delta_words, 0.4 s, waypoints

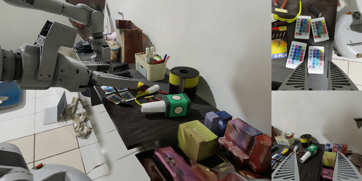R -44 211 474, 72 34 61, 64 2 -77, 119. L -165 473 953, 11 98 -19, -85 0 -52, 63. Camera 514, 0 48 88, 100 0 0

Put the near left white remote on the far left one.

R close 1 L right 5 down 11 away 2 ccw 2 close 1
